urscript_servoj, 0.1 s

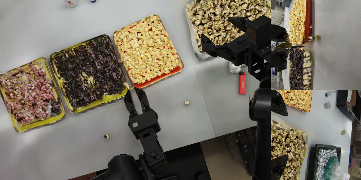R joints 8 -8 -19 -116 12 44 41, 480 -350 125, 78 19 -59, 24 -97 2, 92. L joints -17 15 -80 -97 -131 2 -82, 356 -46 78, 82 7 -56, -9 100 -1, 15. Camera 284 -79 847, 10 3 -99, -28 -96 -6
servoj([0.1410, -0.1316, -0.3380, -2.0169, 0.2051, 0.7734, 0.7233]) # right
rq_move(0) # right
servoj([-0.3014, 0.2679, -1.3907, -1.6911, -2.2916, 0.0430, -1.4345]) # left
rq_move(215) # left

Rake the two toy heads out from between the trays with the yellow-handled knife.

servoj([-0.3556, 0.2635, -1.3449, -1.6536, -2.2389, 0.0178, -1.3835]) # left
rq_move(255) # left
